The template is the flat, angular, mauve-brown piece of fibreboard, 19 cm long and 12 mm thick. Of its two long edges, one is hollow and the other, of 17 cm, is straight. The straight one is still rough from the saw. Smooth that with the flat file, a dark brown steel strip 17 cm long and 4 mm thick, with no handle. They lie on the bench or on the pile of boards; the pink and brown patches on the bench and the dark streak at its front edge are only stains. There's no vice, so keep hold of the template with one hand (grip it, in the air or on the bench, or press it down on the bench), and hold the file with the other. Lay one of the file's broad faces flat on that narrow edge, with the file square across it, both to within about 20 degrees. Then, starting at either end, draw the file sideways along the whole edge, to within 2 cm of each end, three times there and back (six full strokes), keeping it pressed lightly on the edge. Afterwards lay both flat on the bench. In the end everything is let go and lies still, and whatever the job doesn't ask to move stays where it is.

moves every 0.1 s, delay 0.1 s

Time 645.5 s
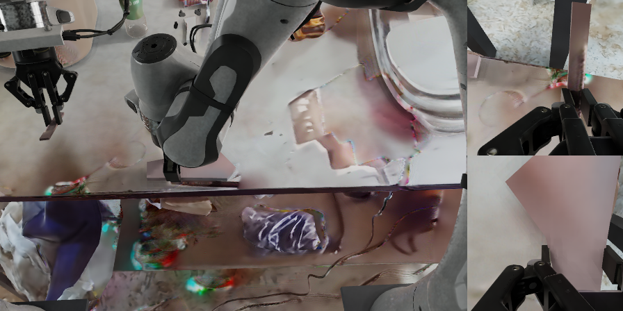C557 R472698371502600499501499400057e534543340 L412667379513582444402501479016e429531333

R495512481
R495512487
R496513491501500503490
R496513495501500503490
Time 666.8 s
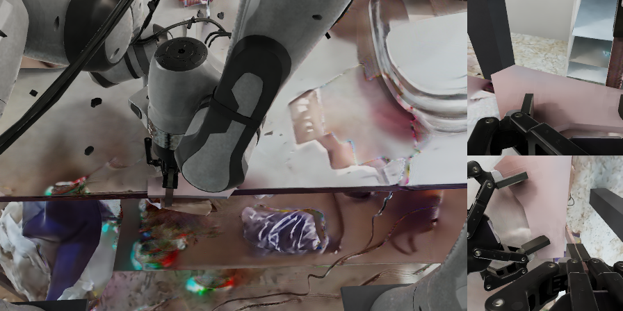C557 R468685357486599500500500400005e538530330 L477701365528543414405500469088e443577352

R475509506 L500554501505497503500
R477508506 L500554501505497503500
R477508506 L500554501505497503500
R479507506 L500554501505497503500
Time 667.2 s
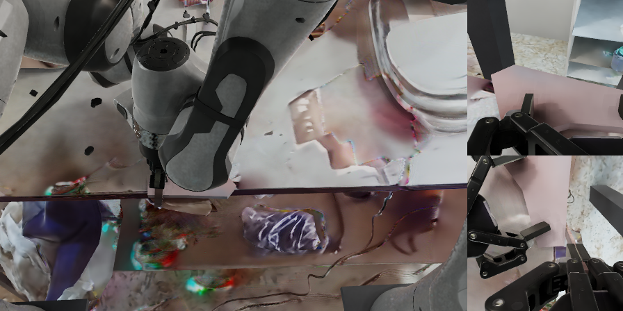C557 R463685357486599500500500400005e536532331 L477701365528543414405500469088e443577352

R481507506 L500554501505497503500
R484507506 L500554501505497503500
R487507507 L500554501505497503500
R500500500500500500495 L500554501505497503500
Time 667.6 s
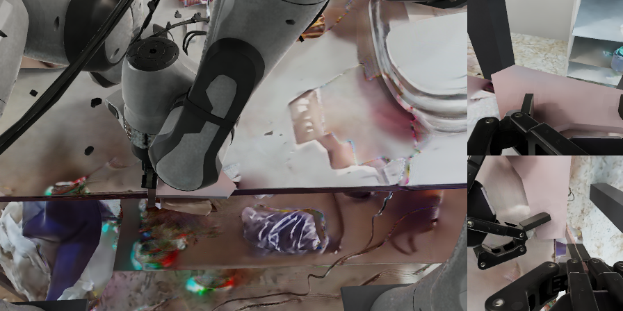C557 R461685357486599500500500400005e534533331 L477701365528543414405500469088e443577352

R500500500 L500554501505497503500
L500554501505497503500
L500554501505497503500
R500503502 L500554501505497503500
R500507503499501500495 L500554501505497503500
R505507503 L500554501505497503500
R510506503 L500554501505497503500
R517506503 L500554501505497503500
R523505503 L500554501505497503500
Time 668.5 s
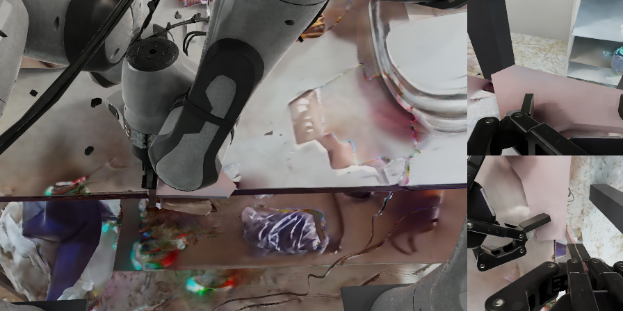C557 R462686357487599500500500400005e535533331 L477701365528543414405500469088e443577352

R528504503 L500554501505497503500
R532501503 L500554501505497503500
R537499502 L500554501505497503500
R540498502 L500554501505497503500
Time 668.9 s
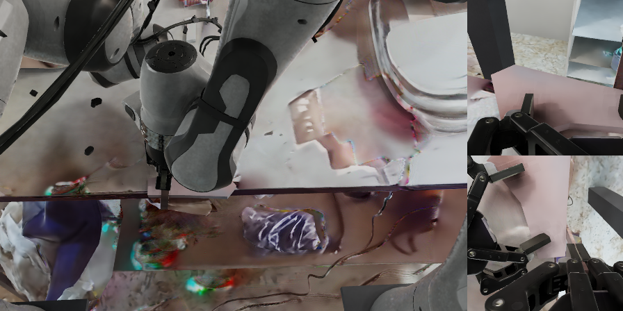C557 R470688358487599499497498400005e537532332 L477701365528543414405500469088e443577352

R542497502 L500554501505497503500
R543497502502497501495 L500554501505497503500
R542496502502497501495 L500554501505497503500
R542496502502497501495 L500554501505497503500
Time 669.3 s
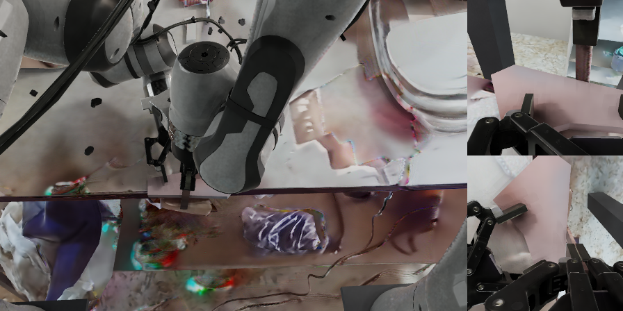C557 R482688358487599499497499400005e542530332 L477701365528543414405500469088e443577352

R540496502501497501495 L500554501505497503500
R537496503501497501495 L500554501505497503500
R527496503501497501495 L500554501505497503500
R523496503501497501495 L500554501505497503500
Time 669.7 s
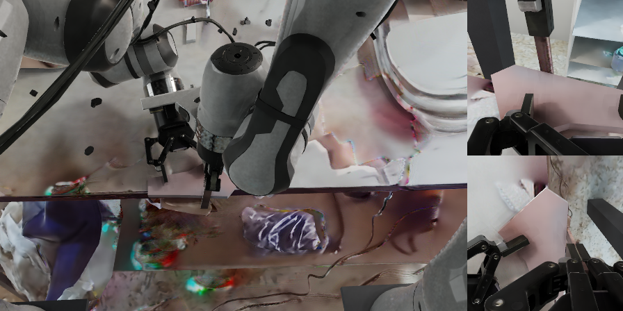C557 R492688358487599499497498400005e546528332 L477701365528543414405501469088e443577352

R520496503502497501495 L499554501505497503500
R517497503502497501495 L499554500505497503500
R516497503501497502495 L499554500505497503500
R514497504501497502495 L499554500505497503500
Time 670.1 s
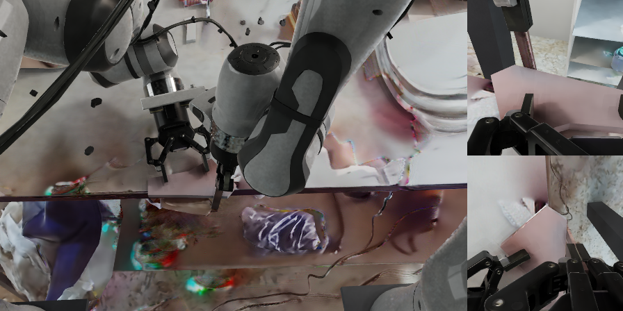C557 R497688358487599499497499400005e548527332 L477701365528543414405501469088e443577352

R513497504501497502495 L499554500505497503500
R510497504501497501495 L499554500505497503500
R506497505502497501495 L499554500505497503500
R503497506502497501495 L499554500505497503500
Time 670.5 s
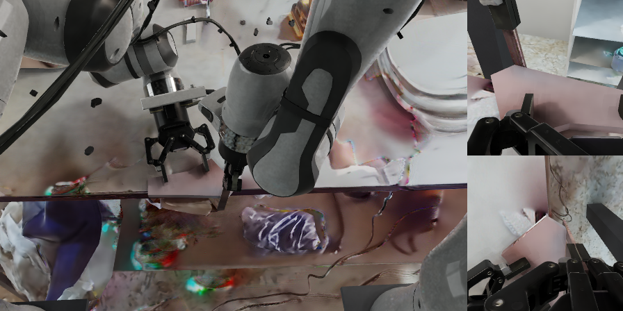C557 R500688358487599499497498400005e549526332 L477701365528543414405501469088e443577352

R502497507503497501495 L499554500505497503500
R502497508503497501495 L499554500505497503500
R500500500500500500495 L499554500505497503500
L499554500505497503500
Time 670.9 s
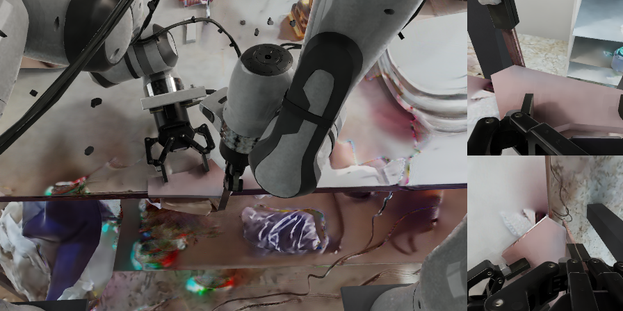C557 R500688357487599499497499400005e549526332 L477701365528543414405501469088e443577352

L499554500505497503500
L499554500505497503500
R501498503500498501495 L499554500505497503500
R501497506501497501495 L499554500505497503500
R496497506501497501495 L499554500505497503500
R491497506501497501495 L499554500505497503500
R483497506501497501495 L499554500505497503500
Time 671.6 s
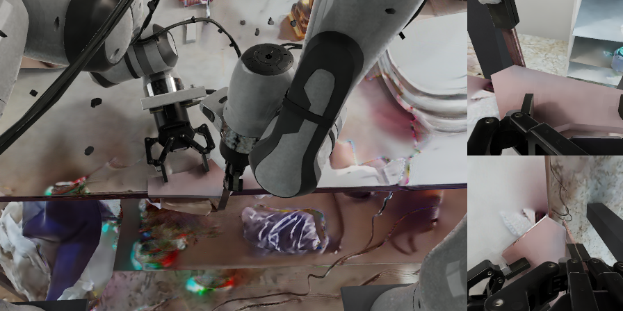C557 R500687357486599499497499400005e549526332 L477701365528543414405501469088e443577352

R477498506501497500495 L499554500505497503500
R470499506 L499554500505497503500
R465501506 L499554500505497503500
R459502506 L499554500505497503500
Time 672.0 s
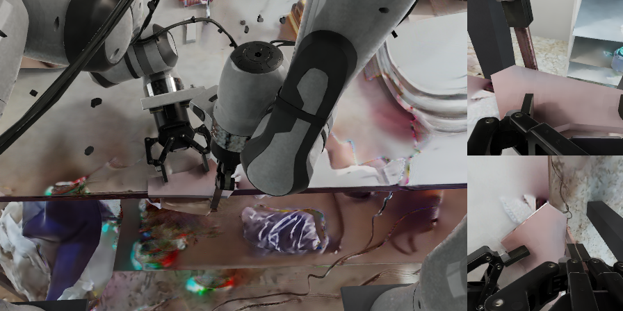C557 R494686358486599500500500400005e548526331 L477701365528543414405501469088e443577352

R456504506 L499554500505497503500
R453506506 L499554500505497503500
R452507506 L499554500505497503500
R452508506 L499554500505497503500
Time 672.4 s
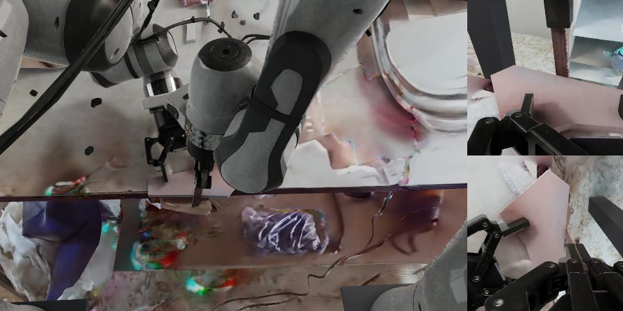C557 R482685358486599500500500400005e543527330 L477701366528543414405501469088e443577352

R453509505 L499554500505497503500
R455509505 L499554500505497503500
R458510505 L499554500505497503500
R468510506 L499554500505497503500
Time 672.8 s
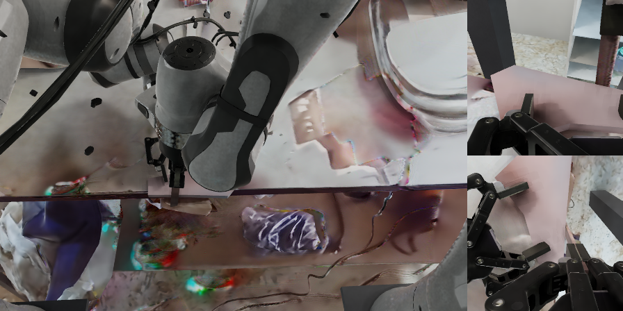C557 R472684358486599500500500400005e539530330 L477701366528543414405501469088e443577352

R471510506 L499554500505497503500
R474509506 L499554500505497503500
R476508506 L499554500505497503500
R477508506 L499554500505497503500
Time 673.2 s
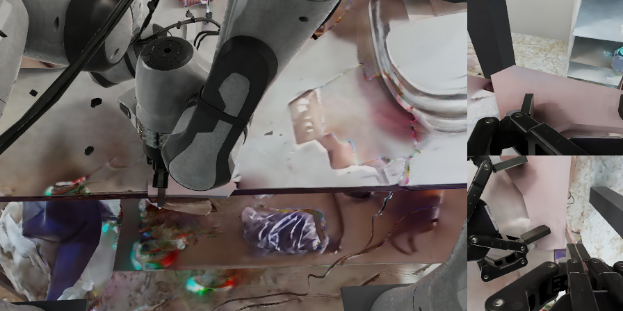C557 R465685358487599500501500400005e536532331 L477701366528543414405500469088e443577352

R479508506 L499554500505497503500
R481508506 L499554500505497503500
R484507506 L499554500505497503500
R487507507 L499554500505497503500
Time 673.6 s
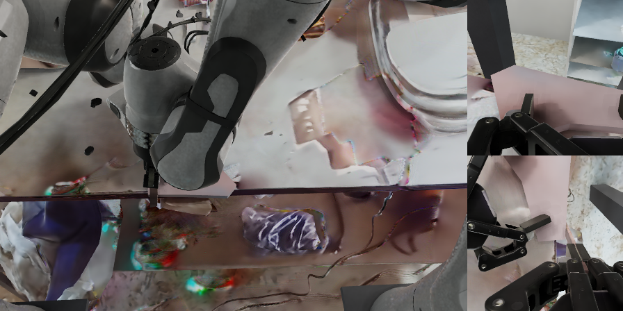C557 R461685358487599500501500400005e535533331 L477701366528543414405500469088e443577352

R500500500 L499554500505497503500
R500500500 L499554500505497503500
L499554500505497503500
L499554500505497503500
R500504502 L499554500505497503500
R500507504 L499554500505497503500
R504507504 L499554500505497503500
R509507504 L499554500505497503500
R517507504 L499554500505497503500
